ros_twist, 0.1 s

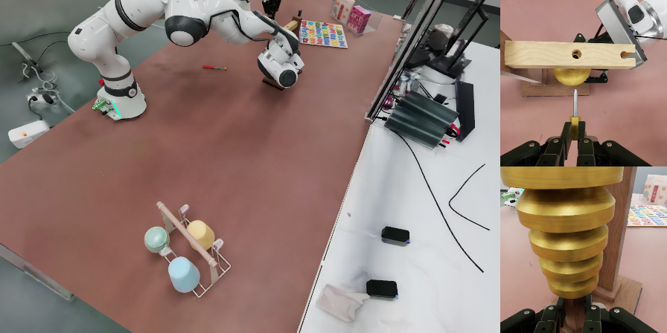R 488 45 75, -35 84 -41, 92 40 2, 23. L 400 53 279, 18 -19 -97, -13 -98 16, 13. Camera 848 -1136 859, -22 56 -80, 89 45 7

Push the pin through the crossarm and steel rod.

right_twist: {linear: {x: 0.000, y: 0.000, z: 0.000}, angular: {x: 0.00, y: 0.00, z: 0.00}}
right_gripper: {position: 0.000}
left_twist: {linear: {x: 0.000, y: 0.000, z: 0.000}, angular: {x: 0.00, y: 0.00, z: 0.00}}
left_gripper: {position: 0.000}
